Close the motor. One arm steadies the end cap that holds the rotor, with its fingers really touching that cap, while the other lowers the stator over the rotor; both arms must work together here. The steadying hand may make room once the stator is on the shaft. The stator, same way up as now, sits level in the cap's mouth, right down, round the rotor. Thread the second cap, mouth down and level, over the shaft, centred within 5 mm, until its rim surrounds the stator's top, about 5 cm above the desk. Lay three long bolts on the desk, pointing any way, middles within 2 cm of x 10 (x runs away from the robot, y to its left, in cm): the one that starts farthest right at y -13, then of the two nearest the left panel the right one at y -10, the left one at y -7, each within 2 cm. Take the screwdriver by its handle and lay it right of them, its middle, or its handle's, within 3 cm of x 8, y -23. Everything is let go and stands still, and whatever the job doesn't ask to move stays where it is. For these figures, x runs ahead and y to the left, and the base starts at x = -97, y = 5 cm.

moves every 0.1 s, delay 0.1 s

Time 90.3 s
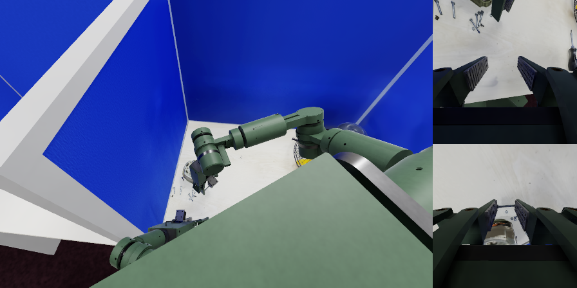C555 R493695330500600500433500425034e566607343 L484689298533585540594467492056e445634190 E470555

R539468487500487501490
R533474489500488501490
R527480492500491500490
R514489496500495500490
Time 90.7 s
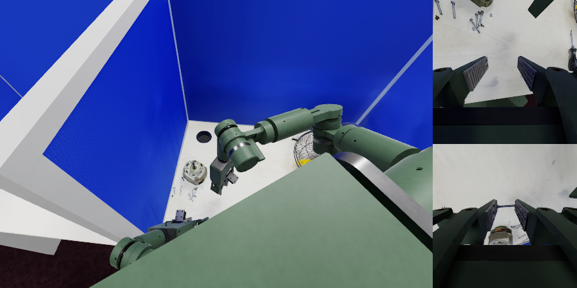C555 R507684325499600500447500415034e576607346 L484689298533585540594467492056e445634190 E470555

R503498499e503504498
R500500500e500505497
hold
hold
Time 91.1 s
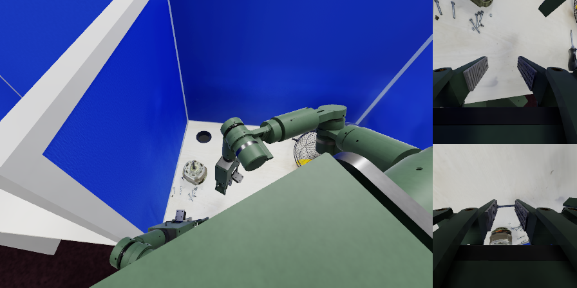C555 R508683325499600500448500414034e579608346 L484689298533585540594467492056e445634190 E470555

hold
R506506500500498500490e507504498
R523522498500492500490e526512492
R544537492501485500490e549519484
R560543484501481499490e562518478
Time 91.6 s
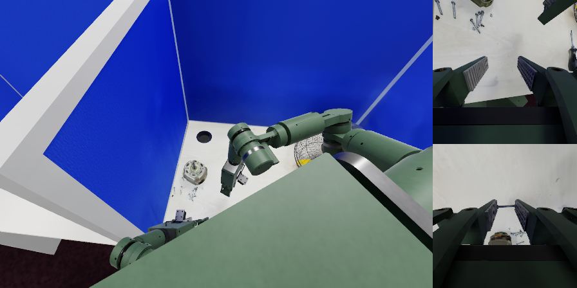C555 R517692324498600501460500408034e590611342 L484689298533585540594467492056e445634190 E470555

R565538478500480499490e565512475
R557528477499482499490e557505476
R538516483499488499490e535501484
R515505492499495499490e513500494
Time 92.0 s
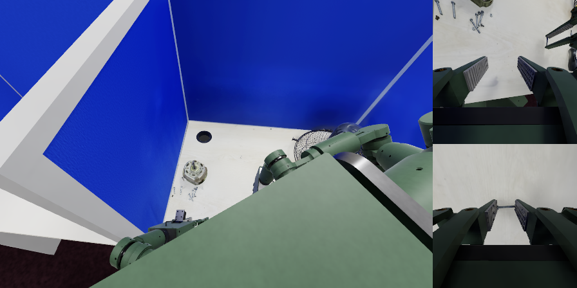C555 R539704316499600500484500401034e610615335 L484689298533585540594467492056e445634190 E470555

R503501498
hold
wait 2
R500503500
R500507500
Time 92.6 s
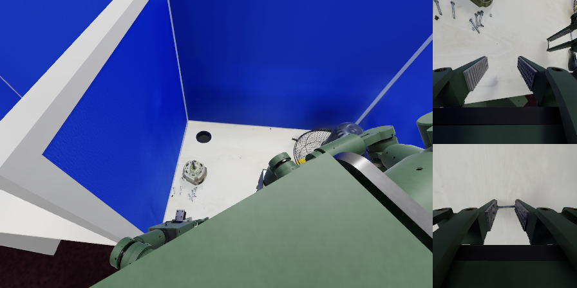C555 R540704316499600500486500401034e612615333 L484689298533585540594467492056e445634190 E470555

R500506500
R500504500
R500502500500500500514
R501500500500500500511
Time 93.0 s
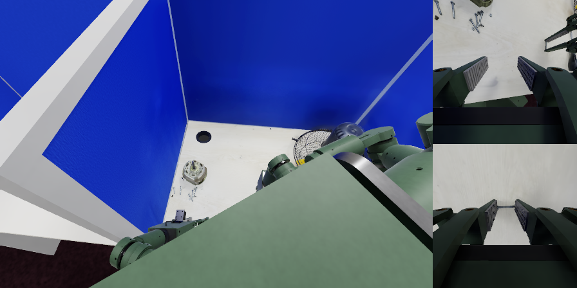C555 R539706316499600500486500401035e612615333 L484689298533585540594467492056e445634190 E470555

R500500500500500500509
hold
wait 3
R500491500
R499482500
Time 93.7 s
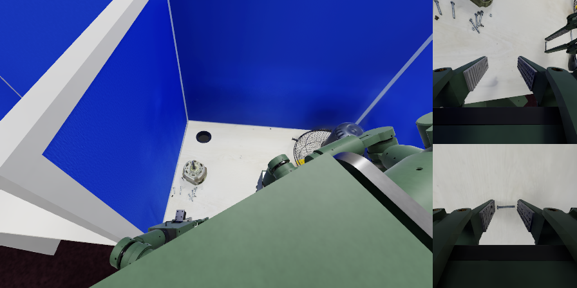C555 R540705315500600500486500401043e610615334 L484689298533585540594467492056e445634190 E470555

R484474504500499501500
R470468506500497501500
R462466508501495501500
R458467509501495502500
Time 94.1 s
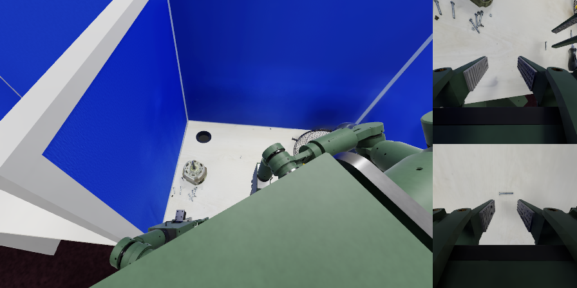C555 R530692317499600500490500401043e600614338 L484689298533585540594467492056e445634190 E470555

R456468509500495502500
R457468510500494501500
R464473508500495501500
R471478506500497501500
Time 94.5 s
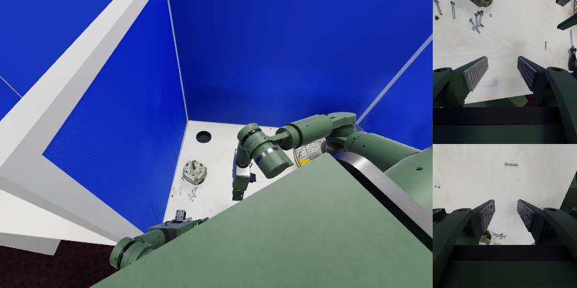C555 R513680321498600500498500400043e584611344 L484689298533585540594467492056e445634190 E470555

R484488503
R495497501
hold
hold
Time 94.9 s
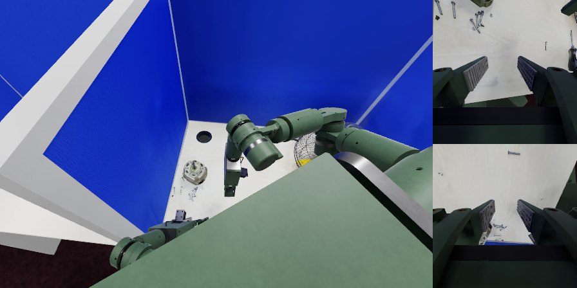C555 R509677322497600500499500400043e578609345 L484689298533585540594467492056e445634190 E470555

hold
R498502500e499500500
R491506500499499500500e494501499
R481511500498497500500e486501497
R473516500497497500500e479501496
R467520500497496499500e473500494
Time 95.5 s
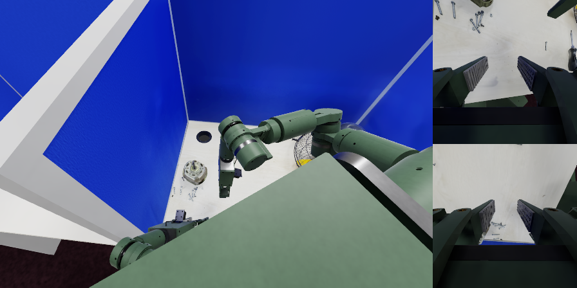C555 R501682322497600497502497400043e572609344 L484689298533585540594467492056e445634190 E470555

R463523501498496499500e468500492
R460524503498496500500e467499490
R458525505499495501500e466498488
R459525508500495501500e465497486
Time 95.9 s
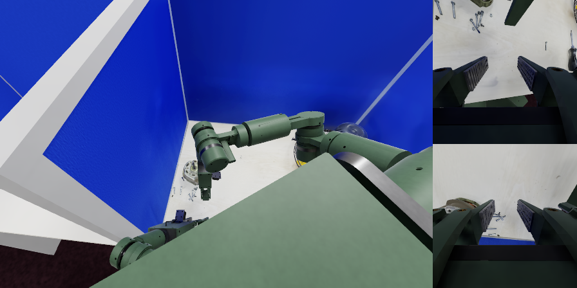C555 R484692323497600494509494401043e559608340 L484689298533585540594467492056e445634190 E470555

R461523510501495501500e466496485
R463520511502496501500e468495484
R467517512502496501500e471494484
R472513512502497502500e476495486
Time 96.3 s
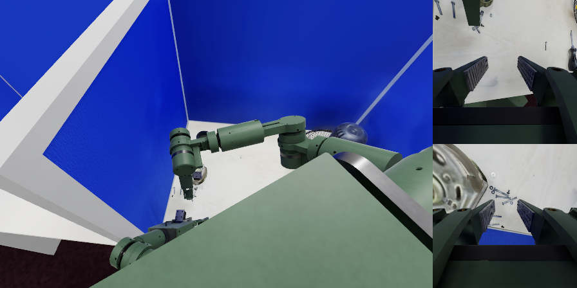C555 R468701328496600496517496401043e546607334 L484689298533585540594467492056e445634190 E470555

R478509511503498502500e481496488
R485506509503498501500e485496490
R491504506e491497494
R496501502e496498497
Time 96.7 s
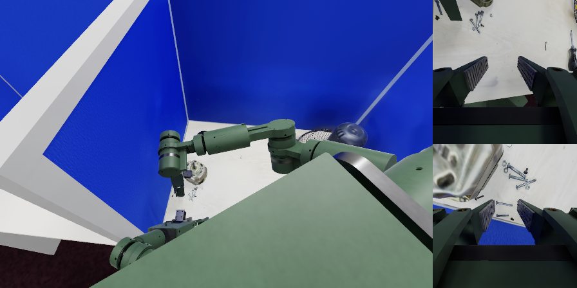C555 R461704332494600499519500402043e540605330 L484689298533585540594467492056e445634190 E470555

hold
hold
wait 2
R501503500500497500500
R503507501500494500500
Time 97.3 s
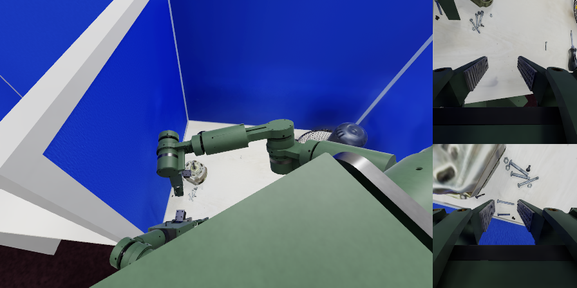C555 R461705332494600499521500402043e539605329 L484689298533585540594467492056e445634190 E470555

R502506501500497500500
R501504500
R500502500500500500480
R500501500500500500480
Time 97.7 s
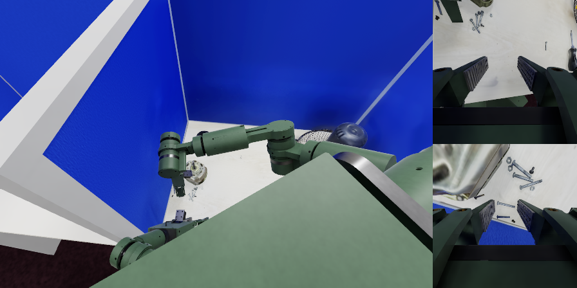C555 R461707333494600499524500403037e540606329 L484689298533585540594467492056e445634190 E470555

R500500499500500500486e500504496
R500500500500500500490
R500501499500500500490
R501500500500500500490
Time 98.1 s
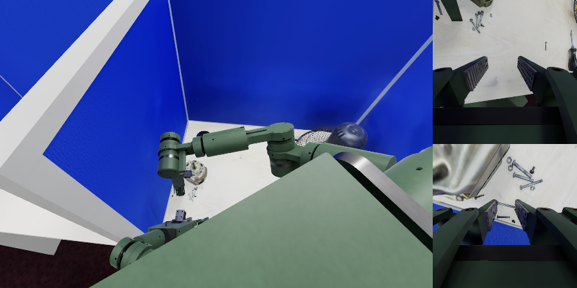C555 R461707332494600499524500403034e540606329 L484689298533585540594467492056e445634190 E470555

R501486500
R500473500
R499462501
R499455501
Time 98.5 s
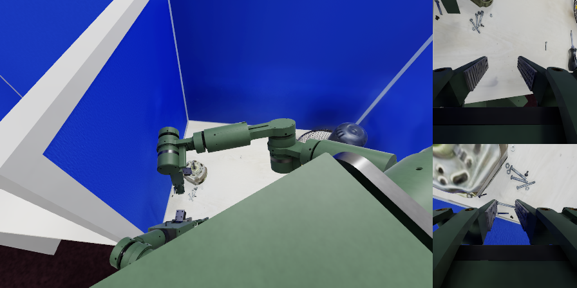C555 R462696332494600499524500403034e540604331 L484689298533585540594467492056e445634190 E470555

R499473501
R499493501e499503497
Re499505495
hold
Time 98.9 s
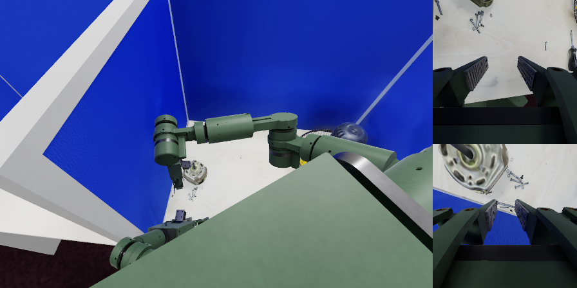C555 R461690332494600499524500403034e541602333 L484689298533585540594467492056e445634190 E470555

hold
hold
hold
hold
hold
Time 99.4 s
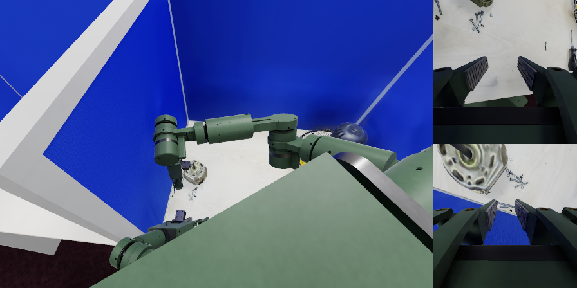C555 R461690333494600499524500403034e541604332 L484689298533585540594467492056e445634190 E470555

R500501497500499500490e500502498
R500503489499496501490e502509494
R500506478498493502490e507518489
R501507469497491504490e511526483
R502506465496490506490e516533477
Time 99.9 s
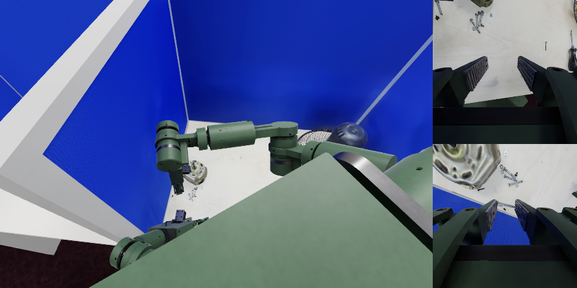C555 R461692324491599496534499406034e544611327 L484689298533585540594467492056e445634190 E470555

R504505465496491507490e519536470
R506504468497493508490e522538464
R511502475498495508490e526537458
R520502484498498507490e529535452
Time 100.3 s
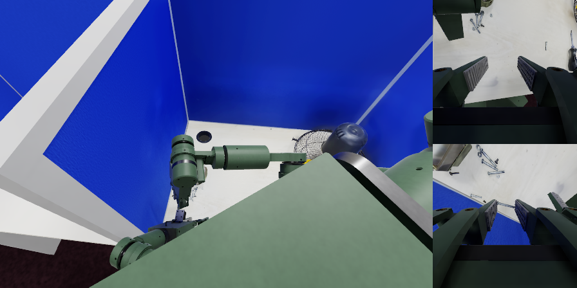C555 R464693312480598491545501411034e554626313 L484689298533585540594467492056e445634190 E470555

R531505493499503505490e532531448
R543508502500506503490e534526445
R555511508501508500490e534519444
R568515510501511496490e533513444
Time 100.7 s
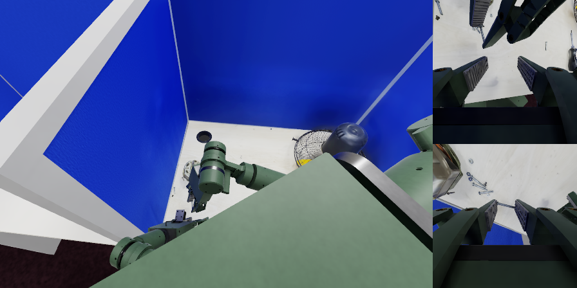C555 R482696313475597494538504408034e567636291 L484689298533585540594467492056e445634190 E470555

R577517508501512493490e531507447
R581516506501511491490e528502451
R580513502500510490490e524498458
R570510499500509491490e520496466
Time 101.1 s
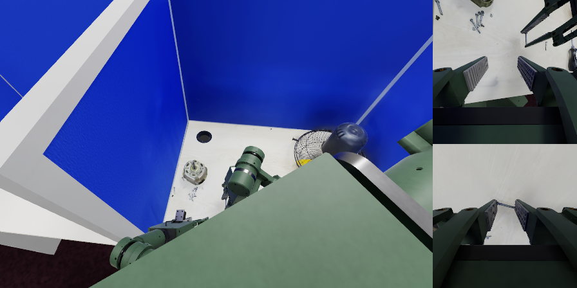C555 R517702317487599499523501403034e579639271 L484689298533585540594467492056e445634190 E470555

R554507497500507493490e515496474
R532503497500504496490e508497485
R512501498e503499495
R502501499
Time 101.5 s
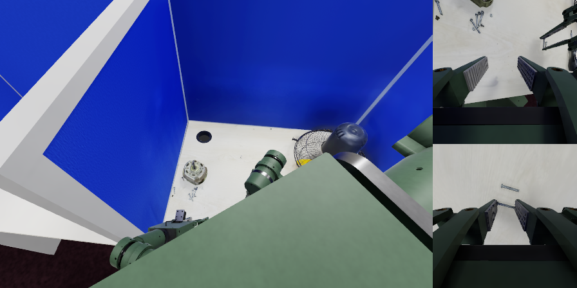C555 R532704316494600499517500401034e584638262 L484689298533585540594467492056e445634190 E470555

hold
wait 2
R500503500
R500507500
R501506500
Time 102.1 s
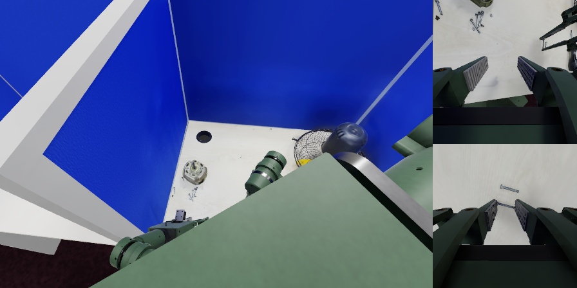C555 R531705316494600499517501401034e584637262 L484689298533585540594467492056e445634190 E470555

R501504500
R500502500500500500514
R500500500500500500512
R500500500500500499510
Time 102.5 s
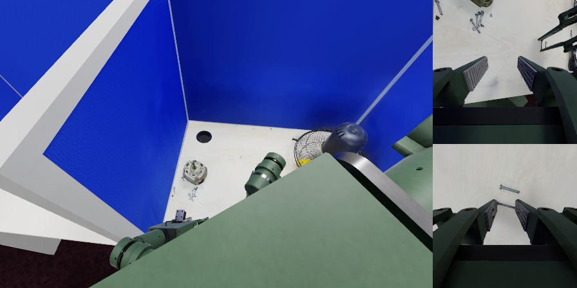C555 R532706316494600499517500401042e585637262 L484689298533585540594467492056e445634190 E470555

hold
hold
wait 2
R500491500
R499482500
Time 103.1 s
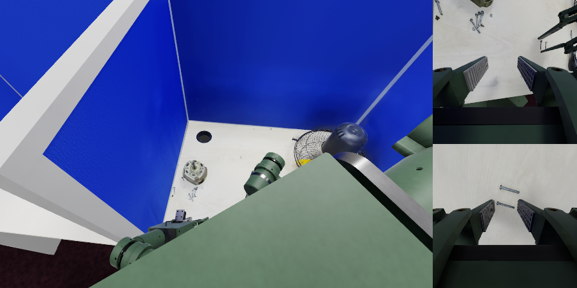C555 R532705316495600499517500401044e582638263 L484689298533585540594467492056e445634190 E470555

R484474504500501501495
R471468507500502501495
R462466509500502501500
R458467509500503502500
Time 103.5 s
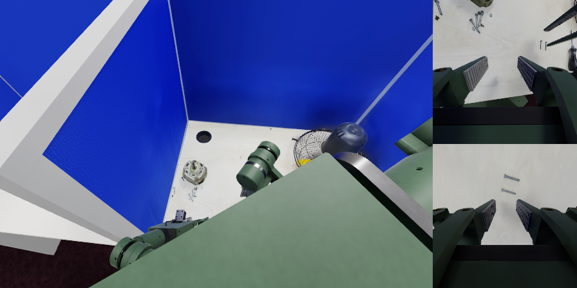C555 R522692318494600499514500401038e571637268 L484689298533585540594467492056e445634190 E470555

R457468510500503502500
R457468510500502501500
R465473508500502501500
R472478506501502501500
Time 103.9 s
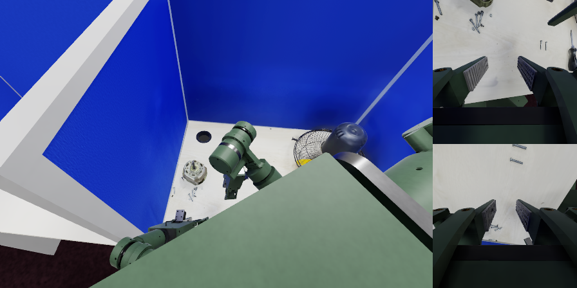C555 R505680322492600499510500401038e556634276 L484689298533585540594467492056e445634190 E470555

R485489503e491496514
R496497501e501501510
hold
hold
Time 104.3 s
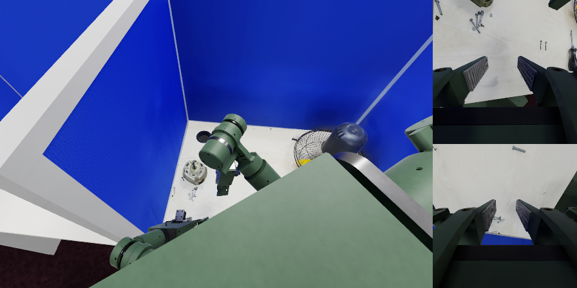C555 R501677322492600500509500400038e551633280 L484689298533585540594467492056e445634190 E470555

hold
R494501501e498499503
R480504503501498501500e496498509
R463508505502495502500e494497516
R451512505502494503500e491495523
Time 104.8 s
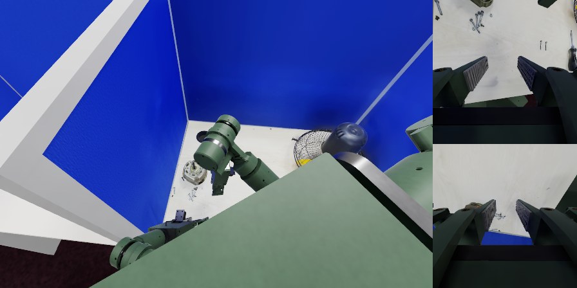C555 R492679323490599501513502401038e550632284 L484689298533585540594467492056e445634190 E470555

R446517504502495503500e490493527
R447523502501497502500e489490530
R453528503e488487532
R462531506499502500500e487485532
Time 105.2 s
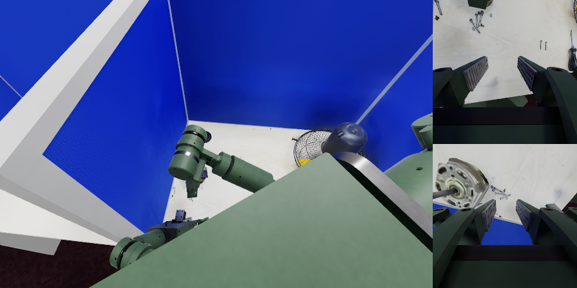C555 R469689324486599501517504402038e546628296 L484689298533585540594467492056e445634190 E470555

R471532511498505499500e488484530
R481529516498507498500e489484527
R488524518499508499500e492486522
R493518517499508499500e495490516
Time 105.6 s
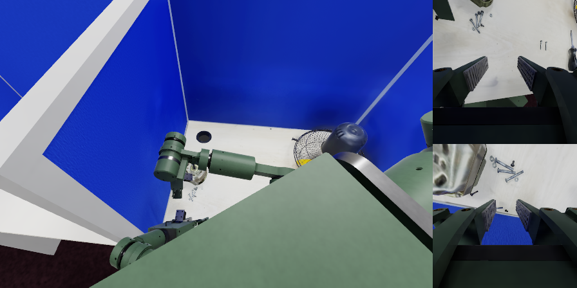C555 R459701329486599499508500400038e541622306 L484689298533585540594467492056e445634190 E470555

R498510512500505499500e496493509
R500503505e500498503
hold
hold
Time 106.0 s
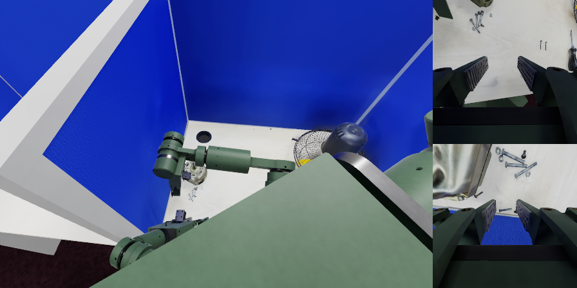C555 R458704332487599500503500400038e540620310 L484689298533585540594467492056e445634190 E470555

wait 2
R500503501
R500507501500500498500
R500507501
R499504500
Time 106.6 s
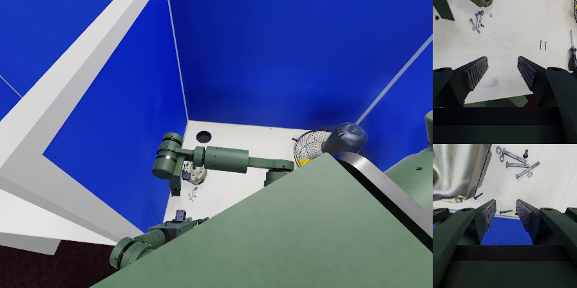C555 R458706333489599500503500400038e539619309 L484689298533585540594467492056e445634190 E470555

R496502499
R491500499
R494499500500500500477
R498499500500500500477
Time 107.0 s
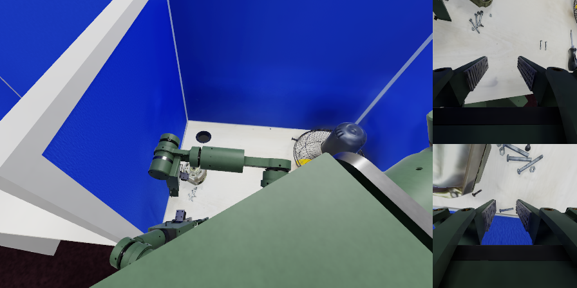C555 R456706332489599500503500400031e537617309 L484689298533585540594467492056e445634190 E470555

R500500500500500500485
R500500500500500500490
R500500500500500500490
R500500500500500500490
R502492500
R503484499
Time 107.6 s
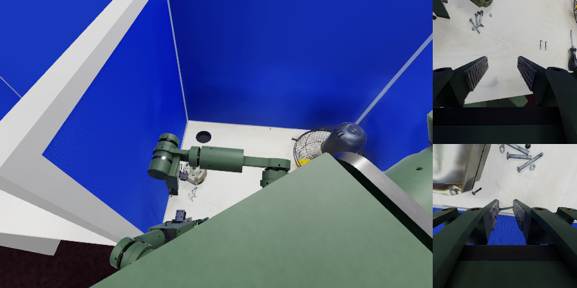C555 R456705332489599500503500400027e538618310 L484689298533585540594467492056e445634190 E470555

R514476497500502500490
R525470495500503500490
R531470493500504501490
R534471492500504501490e528517502
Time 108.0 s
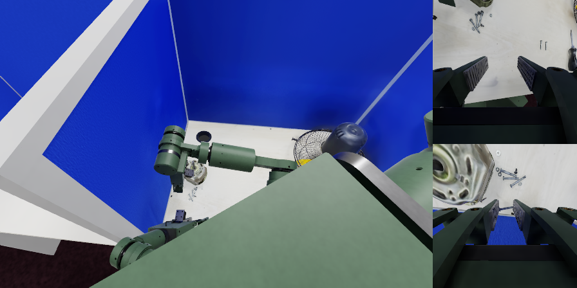C555 R466693330489599501499500400027e545623310 L484689298533585540594467492056e445634190 E470555

R536471491500504501490e526514501
R537471491500504500490
R530477493499504500490
R523482495500503500490
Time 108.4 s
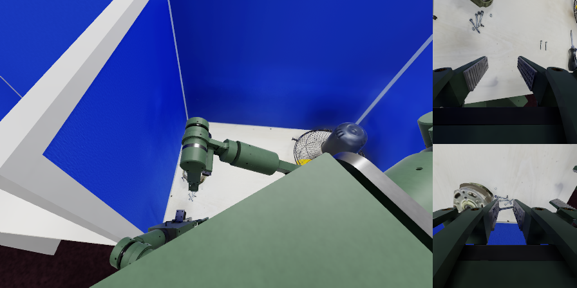C555 R481681327489599501493500400027e553628310 L484689298533585540594467492056e445634190 E470555

R512490497
R502497499
hold
hold
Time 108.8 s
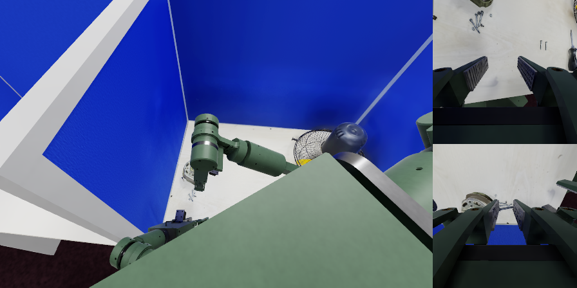C555 R484679326489599501492500400027e559631308 L484689298533585540594467492056e445634190 E470555

hold
R508508500500502501490e511505498
R530528500500506501490e538516491
R558547496499509500490e568524482
R578553487499510499490e589521474
R584546478500508499490e594510470
